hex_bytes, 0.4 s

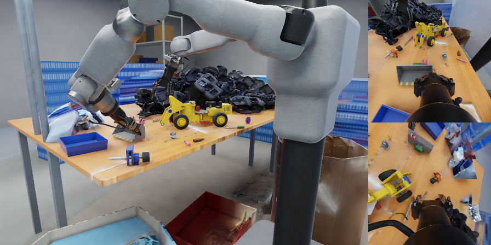R -138 171 1253, -39 92 0, -87 -38 32, 71. L -178 264 920, 45 70 56, 76 2 -64, 3. Camera 295, 0 23 97, 100 0 0

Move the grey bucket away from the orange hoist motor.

8008008008008008003007AE800849802823802FFF
